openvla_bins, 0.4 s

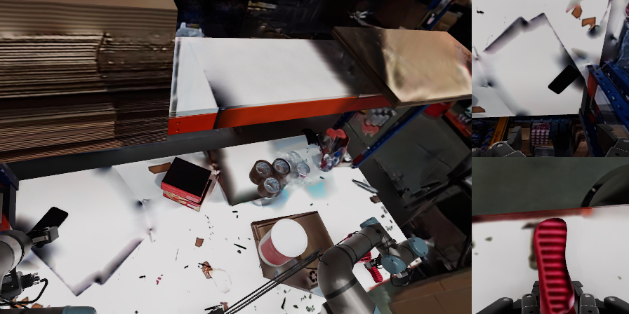R 663 534 1329, -25 56 79, -92 11 -37, 39. L -516 196 662, -41 7 91, -90 16 -41, 88. Camera 1204, 25 -56 -79

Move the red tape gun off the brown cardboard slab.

128 128 128 128 128 128 19 128 128 128 128 128 128 255
